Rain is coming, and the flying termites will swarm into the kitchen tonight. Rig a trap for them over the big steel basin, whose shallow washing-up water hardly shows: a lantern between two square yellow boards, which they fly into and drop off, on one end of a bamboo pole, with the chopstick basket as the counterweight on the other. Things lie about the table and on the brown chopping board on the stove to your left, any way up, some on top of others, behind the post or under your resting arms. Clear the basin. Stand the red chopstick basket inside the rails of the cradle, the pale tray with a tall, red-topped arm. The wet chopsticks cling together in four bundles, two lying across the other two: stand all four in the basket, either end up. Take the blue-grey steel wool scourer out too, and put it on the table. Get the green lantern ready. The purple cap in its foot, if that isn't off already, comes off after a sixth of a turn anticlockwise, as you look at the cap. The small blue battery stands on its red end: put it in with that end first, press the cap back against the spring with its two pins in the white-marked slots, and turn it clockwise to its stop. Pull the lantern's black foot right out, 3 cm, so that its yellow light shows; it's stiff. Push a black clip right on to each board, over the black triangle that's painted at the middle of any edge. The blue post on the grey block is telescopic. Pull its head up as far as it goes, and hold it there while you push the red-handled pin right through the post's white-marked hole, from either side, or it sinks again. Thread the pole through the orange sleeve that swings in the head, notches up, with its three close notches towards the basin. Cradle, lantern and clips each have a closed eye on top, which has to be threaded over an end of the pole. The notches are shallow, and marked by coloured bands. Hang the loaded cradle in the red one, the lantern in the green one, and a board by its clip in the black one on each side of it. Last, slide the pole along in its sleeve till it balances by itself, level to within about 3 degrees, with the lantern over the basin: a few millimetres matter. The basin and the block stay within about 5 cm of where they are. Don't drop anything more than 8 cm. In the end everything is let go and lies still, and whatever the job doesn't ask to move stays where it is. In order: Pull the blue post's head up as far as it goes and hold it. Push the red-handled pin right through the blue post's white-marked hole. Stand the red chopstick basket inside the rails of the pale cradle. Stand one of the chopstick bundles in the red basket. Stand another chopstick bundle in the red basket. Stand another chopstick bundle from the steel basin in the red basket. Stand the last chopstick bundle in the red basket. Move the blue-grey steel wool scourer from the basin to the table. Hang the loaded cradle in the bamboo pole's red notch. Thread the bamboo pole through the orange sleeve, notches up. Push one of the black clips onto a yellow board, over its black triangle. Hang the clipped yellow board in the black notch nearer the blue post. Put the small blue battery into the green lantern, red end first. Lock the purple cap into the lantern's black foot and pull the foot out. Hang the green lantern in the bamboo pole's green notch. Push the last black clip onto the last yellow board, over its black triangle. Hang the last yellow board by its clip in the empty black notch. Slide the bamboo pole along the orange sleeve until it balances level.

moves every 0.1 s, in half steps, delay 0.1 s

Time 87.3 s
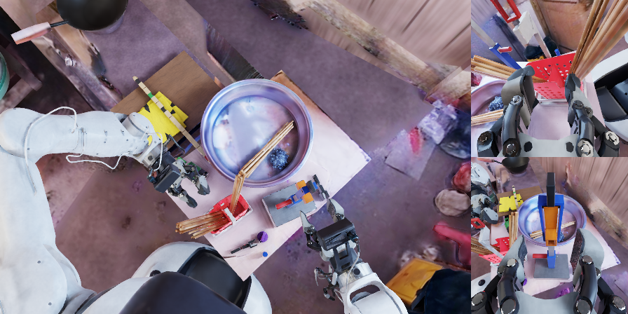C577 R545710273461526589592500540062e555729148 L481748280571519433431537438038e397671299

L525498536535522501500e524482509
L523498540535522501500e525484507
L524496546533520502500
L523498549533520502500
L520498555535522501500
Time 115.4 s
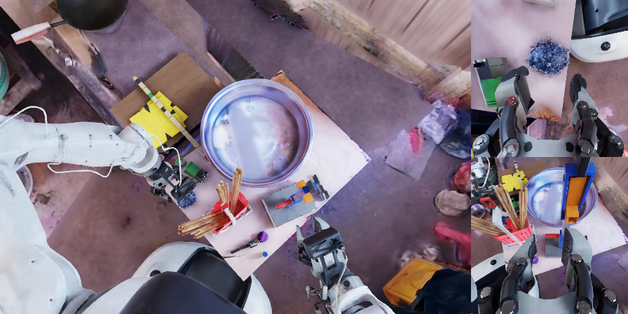C577 R538715262463546581592503540035e559725144 L458781290538586465435498424046e385668294

R453522490483490491500 L496480525500480500500
R443532505483488491500 L500486523500478500500
R432536509482484489500e544486553 L500488528500474500500
R457518506490490494500e541478532 L504490519501486497500
R462518506491492492500 L504490519502486499500
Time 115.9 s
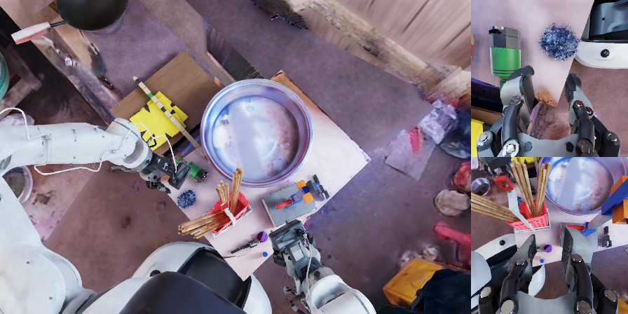C577 R525722260460561569588504548035e566723152 L455778295542586472451496413039e379666290

R448526509488490491500 L504490523502480499500
R428528511485486490500e519498577 L502488527502476499500
R452516509492490493500e528482553 L504490519502484499500
R453514502494490490500 L504490519500484500500
R443518498490490487500 L504488523499480498500
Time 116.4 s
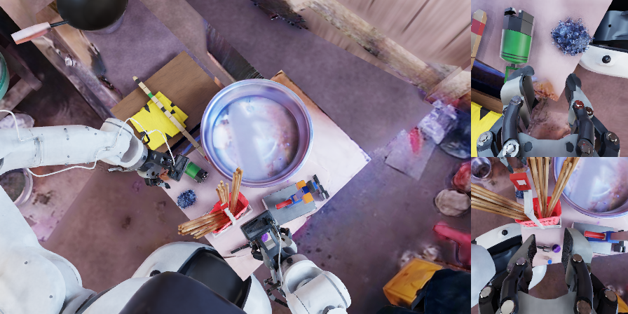C577 R513729262461571558584502554035e571721166 L454777299545587479467495406039e375665288

R424518495488488486500e502494589 L502488527502476499500
R449510499492492491500e516478564 L504490519502484499500
R482502501497494495500 L504488523500480500500
L499486535500468500500
Re527472503 L496486541500462500500e477504481
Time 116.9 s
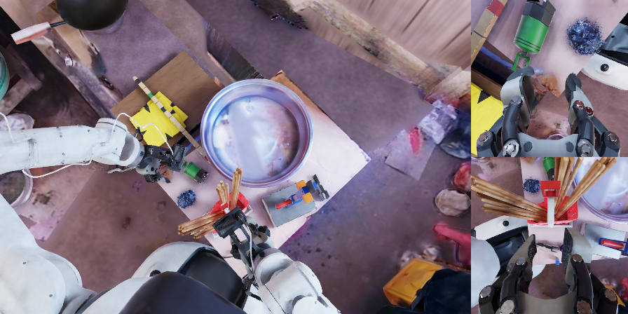C577 R503731261462577552581500559035e573719177 L452776305547587489489494401039e373665286

Re534464503 L495486540500462500500
R505502501 L497488539501462502500
L496490537501462502500
Re527468503 L497490539500462500500
Re533460504 L494490538500462500500
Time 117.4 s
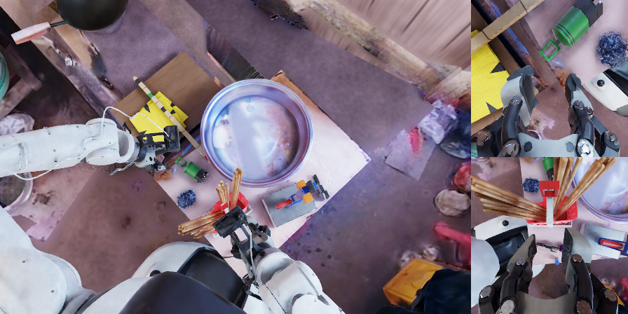C577 R502731261462577551581501559035e576716178 L449775313546589504521493402039e369665283

R504500500 L495490540500464500500
L495490540500464500500
L493490541501462502500
Re525466504 L493492541501462502500
Re525462504 L497492539500464500500
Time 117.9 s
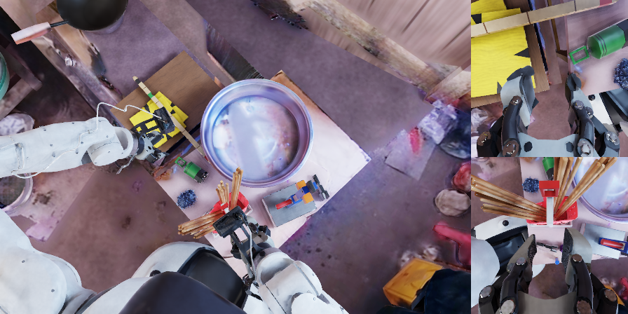C577 R502731261461577551581501559035e579711179 L446774323539590519556493418039e369665282

R505500501 L496492541500464500500
L495492544501462502500
L495494544501462502500
Re515476503 L497494543500464500500e508514507
Re517472502 L495494544500464500500e508516507
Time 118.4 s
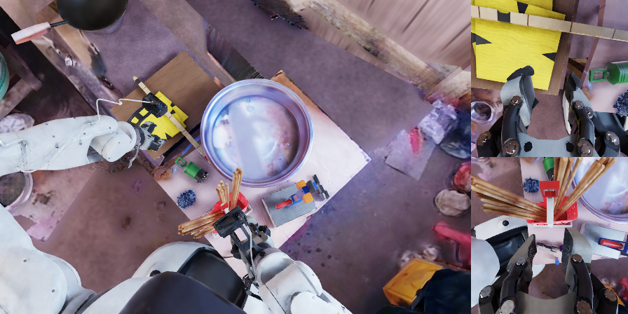C577 R503731261462577551581501559035e582708180 L443774332530591529579494439039e370666284

L494496542500462500500
L497496543501462502500
L496496546503464501500
L496494546502464499500
Re511480503 L494496545500462500500
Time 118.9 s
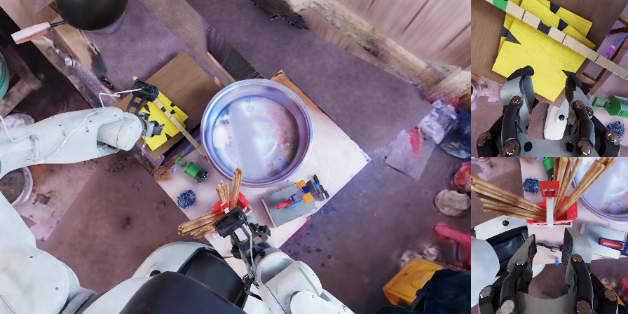C577 R503731261462577551581500559035e584705180 L439774342515592536596495473039e375669287

Re511480503 L495496547501462502500
L496498549501464502500
L495498547500464500500
L493498548500462500500
L493498548501462502500
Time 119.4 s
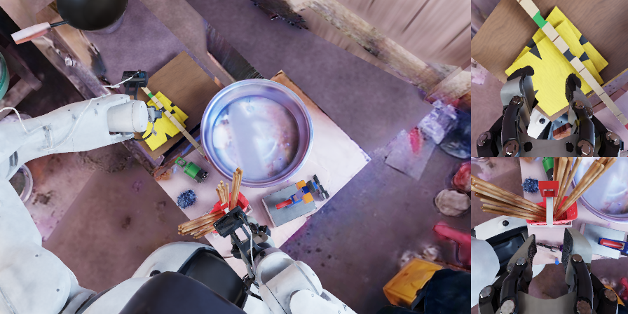C577 R503731261462577551581500559035e585703180 L435775352500593537600497508039e381673291

L496498549501462502500
L496500549500462500500
Re508484502 L494500550500462500500
Re508484502 L491500549500462500500
L494500545500464500500
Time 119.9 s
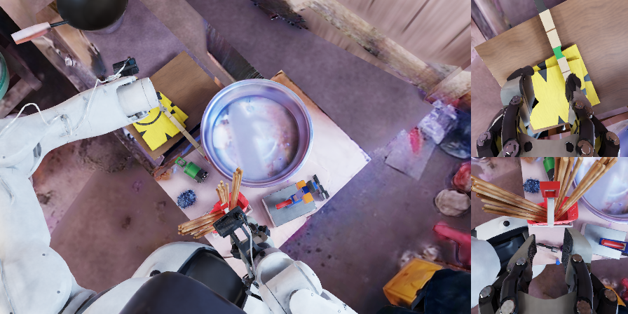C577 R503731261462577551581500559035e585702181 L432776363486593533591499541039e390677295

L495500540501470502500
L494496538502478503500
L498494524503488501500
L498494520503490501500
L500498516500488500500
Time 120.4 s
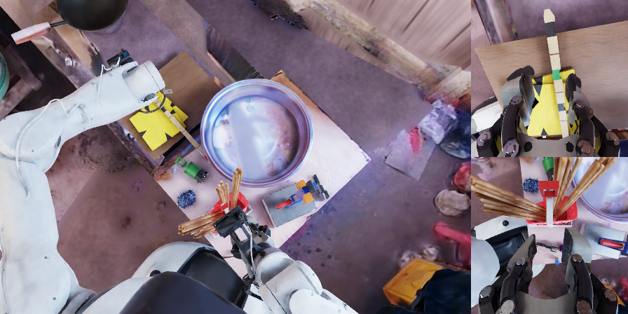C577 R503731261462577551581500559035e586701181 L430777369480593529582500557039e399677298

L500496521501488502500
L500496521501488502500
L499496519502488499500
Re505488501 L498496520502488499500
Re505488501 L501496513500492500500e525490507
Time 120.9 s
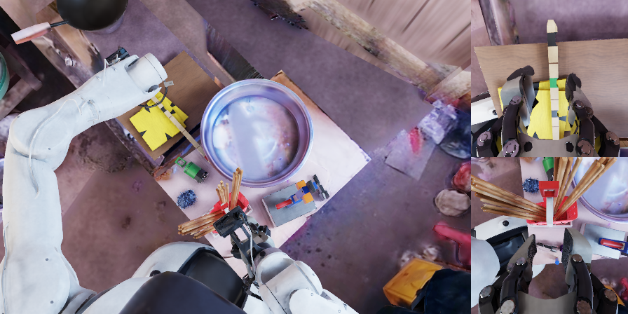C577 R503731261462577551581501559035e586701181 L428778372477594526575500566039e404677300

L504496507e519488505
L505492509
L506494506
L507496505
L507496505
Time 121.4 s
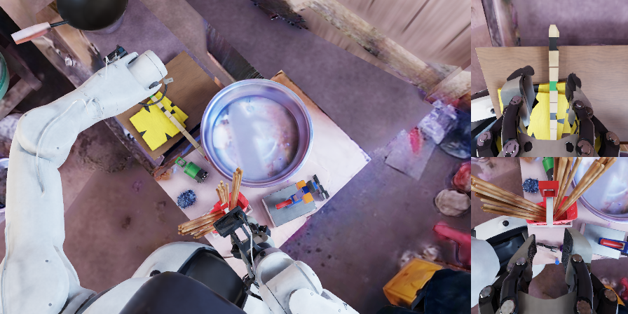C577 R503731261462577551581500559035e586700181 L428778373476594525574501567039e407676300

L506496503
L504498502
hold
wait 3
R493516511 L500516504
R488526519 L499528505
